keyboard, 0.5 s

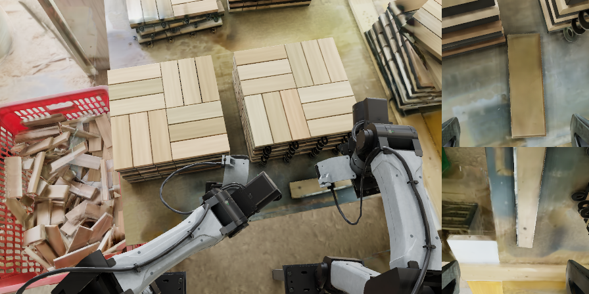R 330 751 213, 27 96 4, -20 2 98, 79. L 30 804 185, 3 88 48, 100 0 -4, 81. Camera 1294, 0 94 35, 100 0 0

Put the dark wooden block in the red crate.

L> d10 f20 s1 x1
